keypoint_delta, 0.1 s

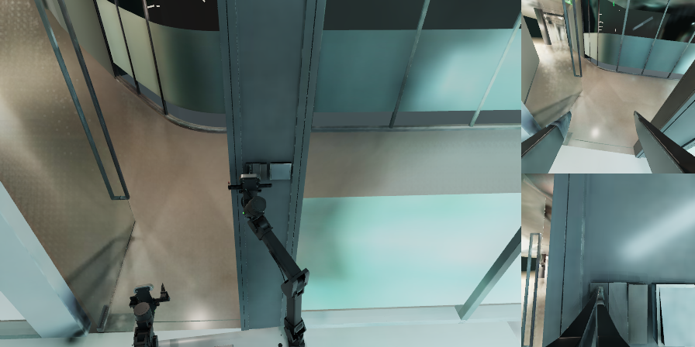R -44 879 1072, -5 -48 87, 100 -1 6, 0. L -478 1379 849, -11 12 99, 99 -11 12, 88. Camera 1510, 0 64 77, 100 0 0

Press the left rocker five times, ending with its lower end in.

R500519483502504502502504501 L500500500
